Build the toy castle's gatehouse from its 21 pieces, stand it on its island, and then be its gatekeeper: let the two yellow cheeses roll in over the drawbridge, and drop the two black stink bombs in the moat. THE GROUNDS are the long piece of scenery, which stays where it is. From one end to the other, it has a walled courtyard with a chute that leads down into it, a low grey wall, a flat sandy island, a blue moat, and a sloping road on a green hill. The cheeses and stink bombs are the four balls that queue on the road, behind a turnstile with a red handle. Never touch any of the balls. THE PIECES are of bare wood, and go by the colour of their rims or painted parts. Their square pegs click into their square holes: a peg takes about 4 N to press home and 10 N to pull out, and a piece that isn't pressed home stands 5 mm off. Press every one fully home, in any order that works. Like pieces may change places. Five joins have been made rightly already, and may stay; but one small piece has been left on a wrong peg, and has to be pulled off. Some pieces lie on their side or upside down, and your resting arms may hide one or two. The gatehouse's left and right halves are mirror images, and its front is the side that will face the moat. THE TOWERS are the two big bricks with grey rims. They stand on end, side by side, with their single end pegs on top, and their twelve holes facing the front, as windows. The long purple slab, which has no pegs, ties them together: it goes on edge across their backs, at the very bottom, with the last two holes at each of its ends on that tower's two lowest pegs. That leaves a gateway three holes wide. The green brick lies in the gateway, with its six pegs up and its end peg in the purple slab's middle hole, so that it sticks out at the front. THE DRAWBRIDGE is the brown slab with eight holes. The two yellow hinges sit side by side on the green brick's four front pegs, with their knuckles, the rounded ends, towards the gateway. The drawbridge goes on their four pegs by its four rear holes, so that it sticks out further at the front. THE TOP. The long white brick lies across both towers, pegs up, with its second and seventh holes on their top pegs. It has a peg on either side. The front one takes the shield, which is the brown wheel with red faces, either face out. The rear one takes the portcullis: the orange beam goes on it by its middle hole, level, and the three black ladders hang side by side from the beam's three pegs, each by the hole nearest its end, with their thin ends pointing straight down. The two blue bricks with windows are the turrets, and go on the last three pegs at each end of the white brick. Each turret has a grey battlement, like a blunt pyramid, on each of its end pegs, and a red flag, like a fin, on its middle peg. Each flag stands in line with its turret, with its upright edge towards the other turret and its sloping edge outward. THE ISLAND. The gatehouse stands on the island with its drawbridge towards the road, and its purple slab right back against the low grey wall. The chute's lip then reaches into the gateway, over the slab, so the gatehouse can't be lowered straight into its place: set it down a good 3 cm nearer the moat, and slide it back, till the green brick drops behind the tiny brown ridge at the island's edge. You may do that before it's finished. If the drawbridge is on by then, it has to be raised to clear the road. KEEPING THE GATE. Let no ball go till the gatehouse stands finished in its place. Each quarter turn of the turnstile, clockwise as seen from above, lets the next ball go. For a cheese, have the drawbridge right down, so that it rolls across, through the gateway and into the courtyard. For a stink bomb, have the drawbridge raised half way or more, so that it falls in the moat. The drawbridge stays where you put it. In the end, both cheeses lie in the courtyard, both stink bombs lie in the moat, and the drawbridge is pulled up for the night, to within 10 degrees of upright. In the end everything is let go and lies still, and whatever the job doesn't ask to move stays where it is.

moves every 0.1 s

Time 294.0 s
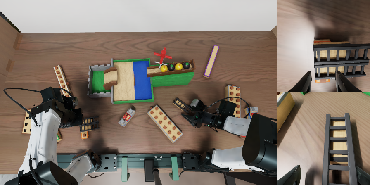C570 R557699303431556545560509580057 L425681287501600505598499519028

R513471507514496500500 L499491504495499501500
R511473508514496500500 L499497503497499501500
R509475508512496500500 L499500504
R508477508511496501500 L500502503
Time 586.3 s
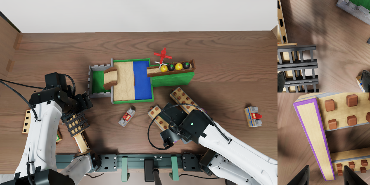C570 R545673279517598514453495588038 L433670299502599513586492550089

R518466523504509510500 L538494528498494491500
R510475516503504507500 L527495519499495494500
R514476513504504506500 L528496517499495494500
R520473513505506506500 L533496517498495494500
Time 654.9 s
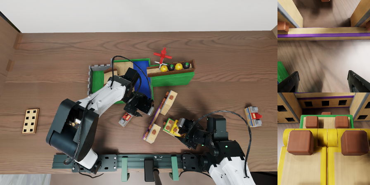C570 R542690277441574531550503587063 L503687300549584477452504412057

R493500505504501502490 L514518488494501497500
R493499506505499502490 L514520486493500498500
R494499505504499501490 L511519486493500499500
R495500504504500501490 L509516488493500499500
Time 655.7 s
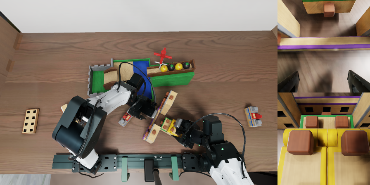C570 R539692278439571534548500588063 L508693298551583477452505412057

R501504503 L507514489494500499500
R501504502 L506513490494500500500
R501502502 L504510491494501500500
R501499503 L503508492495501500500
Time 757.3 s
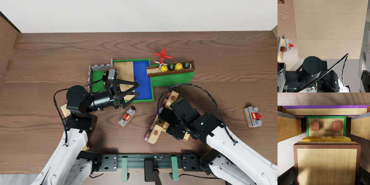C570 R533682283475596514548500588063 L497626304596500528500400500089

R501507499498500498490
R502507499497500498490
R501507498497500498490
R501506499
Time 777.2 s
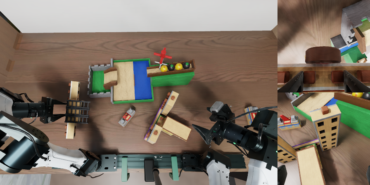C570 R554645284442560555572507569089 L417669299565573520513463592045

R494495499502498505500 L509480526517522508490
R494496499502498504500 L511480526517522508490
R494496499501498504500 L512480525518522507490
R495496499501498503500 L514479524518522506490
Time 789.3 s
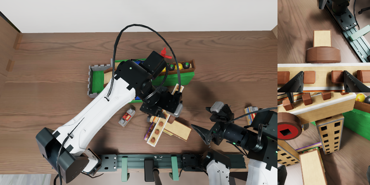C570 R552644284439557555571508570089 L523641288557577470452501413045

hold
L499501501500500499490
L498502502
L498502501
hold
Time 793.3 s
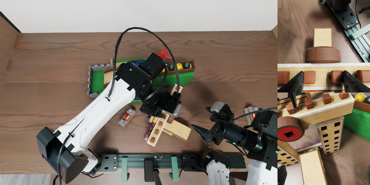C570 R552644284439557555571508570089 L523643288557577470452501412045

L502512502497500502490
L502511502497500502490
L501511502497500502490
L501511502497500502490
L502511502497500502490
L502511502497500502490
L501511502498500502490
L501511502497500502490
L501511502497500502490
L502511502497500502490
L502511502497500502490
L501511502497500502490
L501511502497500502490
L502511502497500502490
L502511502497500502490
L502511502497500502490
L501511502497500502490
L501511502497500502490
L501511502
L501511502
L501511502
L501511502
L501511502
L500510502
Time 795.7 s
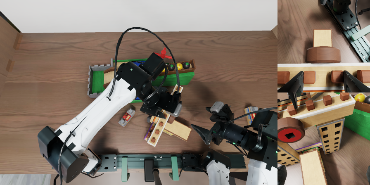C570 R552644284439557555571508570089 L523643288557576469452500412045

L499510502
L499510503499500503490
L498515502500500503490
L497521500501500503490
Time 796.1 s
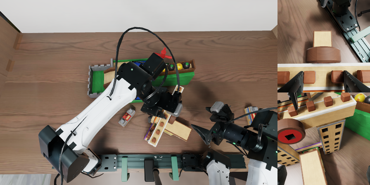C570 R552644284439557555571508570089 L524643288559574468452500412045

L494531501500500508490
L491540502499501514490
L489546502499501518490
L487553503499502521490
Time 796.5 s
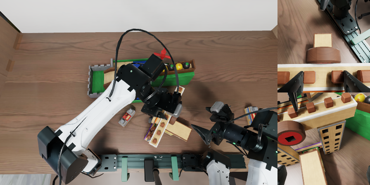C570 R552644284439557555571508570089 L525644287561573467452501412045

L487550502503501521490
L487549501507501522490
L485548502505501518490
L480548506502501513490
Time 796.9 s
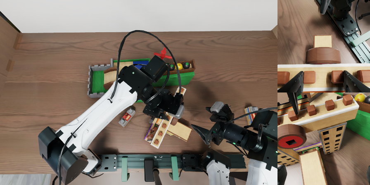C570 R552644284439557555571508570089 L526644286561572468452502412045

L481550508497502516490
L482549508494503520490
L485547507498503525490
L486547506503502528490
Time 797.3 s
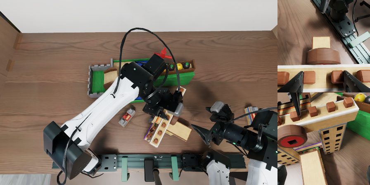C570 R552644284439557555571508570089 L526644287560571463450498414045

L484545504509500524490
L481546503512498521490
L478546506503498519490
L479545510495499518490
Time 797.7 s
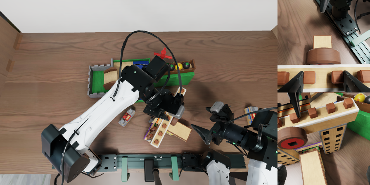C570 R552644284439557555571508570089 L526645286560572466450500413045

L480545508498500519490
L482544505503500519490
L485529504504498515490
L487514504504497510490
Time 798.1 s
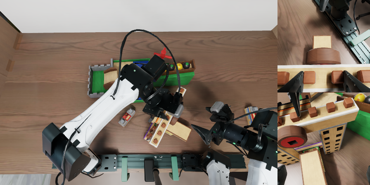C570 R552644284439557555571508570089 L526645287560572465450500414045

L488507504503497508490
L490498504504497505490
L490498504504497505490
L491499504504497505490
L491499504504497505490
L490499505504497505490
L490499505504497505490
L491499504504497505490
L491499504504497505490
L491499504504497505490
L491499504504497505490
L491499504504497505490
L492499503504497505490
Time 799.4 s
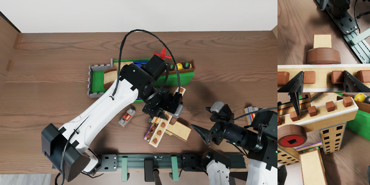C570 R552644284439557555571508570089 L525645287559573466450500413045

L493499503503498504490
L496499502502499502490
L497499502
L497499502
L497499501
L497499501
L497499501
L497499501
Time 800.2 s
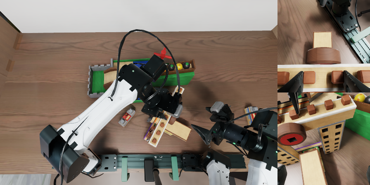C570 R552644284439557555571508570089 L524645287558574468451500413045

L497499501
L498499501
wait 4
L500498500
L500498500
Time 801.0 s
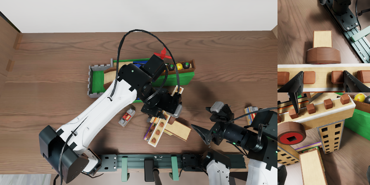C570 R552644284439557555571508570089 L524645287558575468452500412045

L501498500500500500514
L501498500500500500513
L503497500500500498509
L506497500499501497500
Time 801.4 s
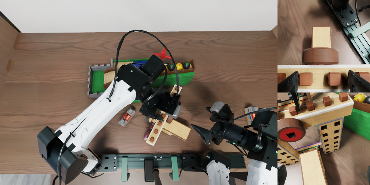C570 R552644284439557555571508570089 L522645287555578470452500412057

L506497500499501497500
L507497500499501496500
L507497500499501496500
L507497500499501496500
L507497500499501496500
L506497500498501497500
L506497499498501497500
L507497500499501496500
L507497500499501496500
L506497499498501497500
L506497499498501497500
L506497499498501497500
L507497500499501496500
L507497500499501496500
L506497499498501497500
L506497499498501497500
L506497500499501497500
L507497500499501496500
L507497500499501496500
L506497499498501497500
L506497499498501497500
L506497499498501497500
L507497500499501496500
L507497500499501496500
L506497499498501497500
L506497499498501497500
L506497500498501497500
R507501505500502499468 L502490503499501496500
R514502510499504498468 L497484505499501496500
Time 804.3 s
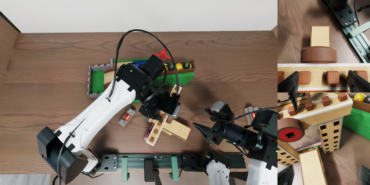C570 R553644285439558555572510569065 L521645287554578469453498412057

R526504516498508496485 L490475513501501496500
R535505520499510493500 L485469517502502495500
R530502517500508493500 L491474517504503494500
R532503515500507492500 L486488514507503498500
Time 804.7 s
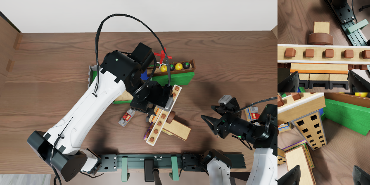C570 R562647290447562558579511561058 L514636291555579472455500411057

R536503515500508492500 L477500510508503503500
R542505516499510491500 L467502509509502506500
R530503511499506492500 L477500506508502503500
R531504508499506492500 L475503500508502504500
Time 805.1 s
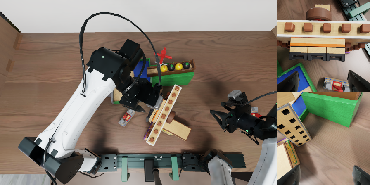C570 R573650295455566560585510552058 L504635294549585480456504410057

R537505508499508492500 L471510496507502507500
R545507509498509492500 L463514495507501510500
R532505506498506493500 L474510497505502507500
R532505504498506493500 L473512495505502508500
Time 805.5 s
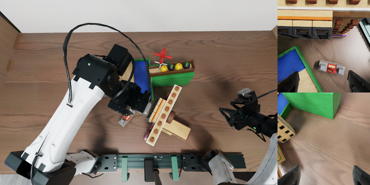C570 R584653297464570561590508544058 L493638293539591487456506410057

R537506503498507492500 L470515493504502510500
R545509503497509492500 L463517491505502512500
R533507501497506494500 L474513494504502508500
R533507499497506494500 L474514492503502509500
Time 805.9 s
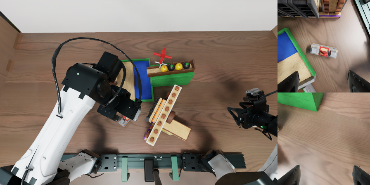C570 R595657297472574561593507535058 L482641290528596493456506410057

R538508498497506493500 L471517490502502511500
R544511496496508493500 L465519488503502513500
R532508497497505494500 L474514491502502509500
R532509494497505494500 L477513492502502508500
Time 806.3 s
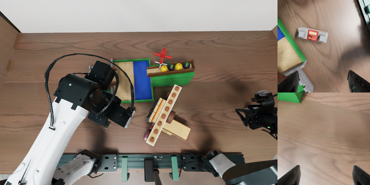C570 R606661296479577560596506527058 L472645287515599498456504410057

R536510493497506494500 L478514491501502508500
R543514490495507494500 L475516489501502510500
R532509493496505495500 L483513493500502507500
R531510491496505494500 L486511494500502505500
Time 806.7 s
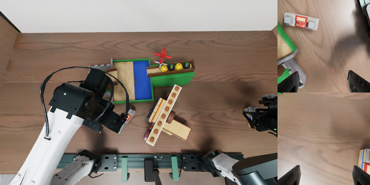C570 R616666294485580558598505519058 L464648283505600500456502410057

R534512489496506494500 L488511494499502504500
R540517485495507495500 L487512493500502505500
R530513488496505496500 L492510496499502503500
R529513487495504496500 L498508498
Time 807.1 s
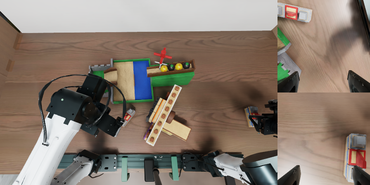C570 R626671290491583555599504511058 L459650281499600502456501410057

R530514487495505495500 L502506500
R533518485495506495500 L503506500498502498500
R524514487496504496500 L504506500498502498500
R519513490496503497500 L504506500498502498500
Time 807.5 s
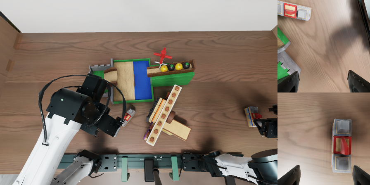C570 R633677286496585553600502505058 L459650282498600502456501410057

R517512492497502497500 L504506499498502498500
R516513492497502498500 L505506499498502498500
R514511493497502498500 L505505499498502498500
R512509494498502498500 L505505499497502498500
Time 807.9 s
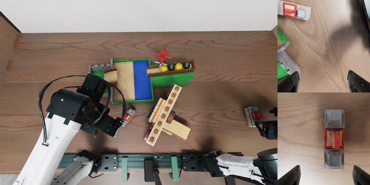C570 R637681284497586551600501503058 L459650281497600502456500410057

R510505496498501497500 L505505500498502497500
R507506497 L506505500498502497500
R505507499 L506505500498502497500
R503510501 L506505500498502497500
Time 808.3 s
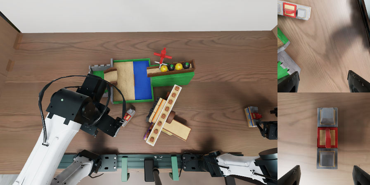C570 R639682284500586550600499502058 L459650281497600502456500410057

R501512501 L506505500498502497500
R498511500 L505505500498502497500
R496510499 L505505500498502497500
R495509499498501502500 L505505499498501497500
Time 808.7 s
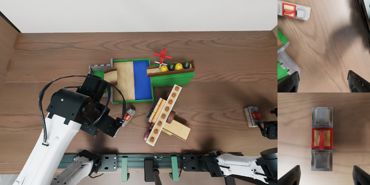C570 R641683285502586551600497502058 L459650281497600501455500411057

R494508499498501503500 L506505500498501497500
R494508499498501503500 L506504500498501497500
R494508499499501503500 L506504500498501497500
R494508499 L506504500498501497500
R494508499 L506504500498501497500
R494507499 L506504500498501497500
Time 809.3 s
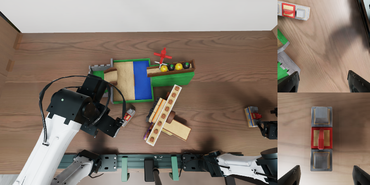C570 R641684284502586550600497501058 L459650281497600501455500411057

R494507499 L506504500498501497500
R495506499 L505504500498501498500
R496505500 L504503501
R496505500 L502502501
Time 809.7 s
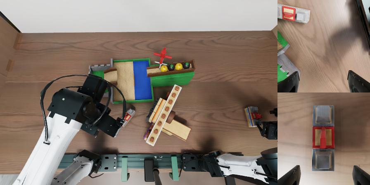C570 R640684284501586550600498501058 L459651281499600500455499411057

R496504500 L502502501
R496504500 L502501501
R496504500 L501501501
R496504500 L501501501
R496504500 L501501501
R497503500 L501501501
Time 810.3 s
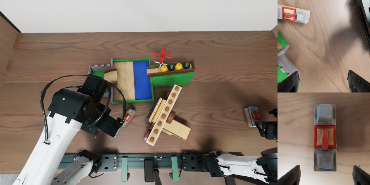C570 R640685284500587550600499501058 L460651281499600500455499411057

R498502500 L501501501
L501501501
hold
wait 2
R501510506
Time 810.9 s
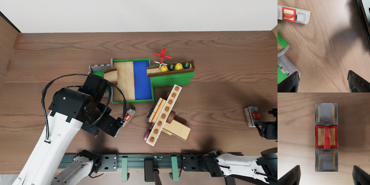C570 R640685285501587550600499501058 L460651281499600499455499411057

R501518511
R498517509
R496516507
R500512507
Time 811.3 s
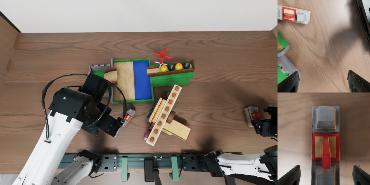C570 R640691288501587550600498501058 L460651281499600499455499411057

R499513507
R499511505
R499509504
R500506503
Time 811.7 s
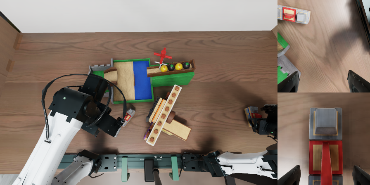C570 R640695290500587550600499501058 L460651281499600499455499411057

R499506503
R500507503
R500508504
R499506502
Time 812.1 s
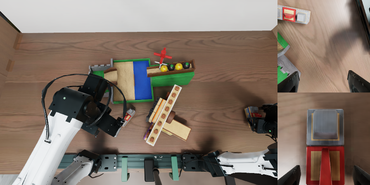C570 R640697291500587550600499501058 L460651281499600499455499411057

R499503501
hold
hold
hold
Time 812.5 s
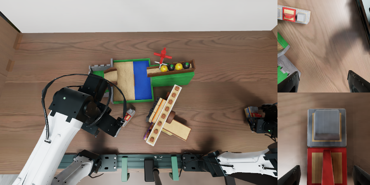C570 R639697291500587550600500501058 L460651281499600499455499411057

R500501500500500500460 L504498500503501498500
R500501500500500500460 L508496501505502497500
R500492500500500500482 L515492500509503494534
R500483500499500500487 L521487498512504491534
